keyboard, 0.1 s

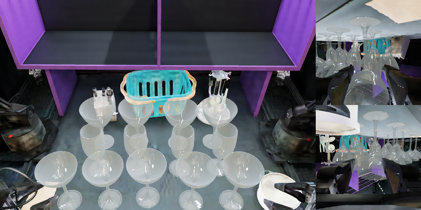R 300 625 365, -70 25 67, -69 1 -72, 52. L -291 648 382, 64 24 73, -75 -2 66, 52. Camera 745, 0 66 75, 100 -1 0

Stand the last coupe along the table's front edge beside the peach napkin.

L> a3 r4 s3 x1
